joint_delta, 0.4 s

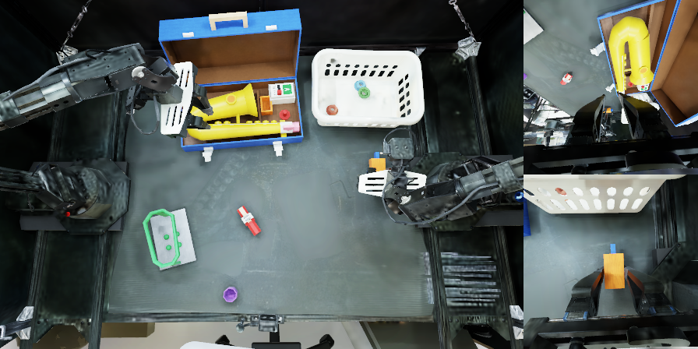R joints 18 -11 62 -37 57 136, 54 -293 38, 54 -2 -84, -2 -100 1, 35. L joints 29 -9 19 -12 64 -142, 138 126 199, -4 -32 -95, 99 -11 0, 25. Camera -136 -5 860, 22 2 -98, -1 -100 -2

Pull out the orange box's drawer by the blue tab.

R594574434370618617465 L573557417345574744499
